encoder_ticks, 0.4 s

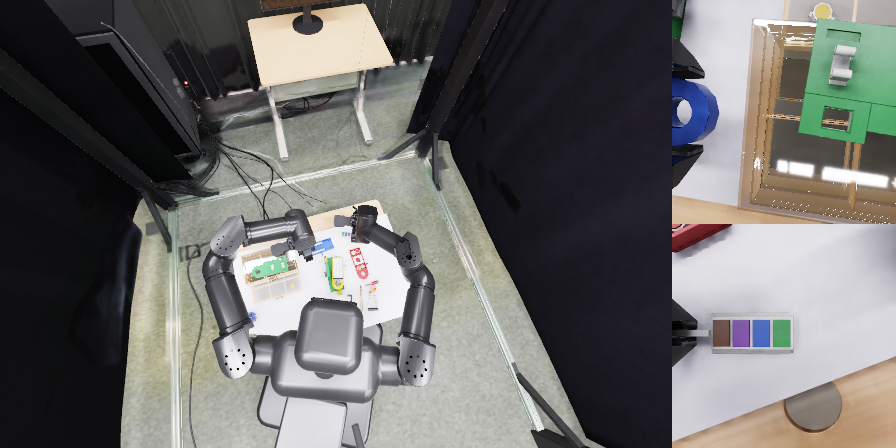R joints -81 -13 112 -63 -34 45 51, 538 -105 38, 0 0 -100, 100 -2 0, 4. L joints -97 30 -113 -98 -78 -71 -6, 407 139 112, 0 1 -100, 90 44 0, 52. Camera 66 -6 1294, 38 2 -92, 8 -100 2
1131,1897,3326,1326,1666,2557,2631,4,941,2384,764,937,1155,1237,1975,52

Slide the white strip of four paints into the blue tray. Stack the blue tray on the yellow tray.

1133,1897,3327,1325,1666,2559,2631,0,891,2382,741,927,1298,1250,1879,11
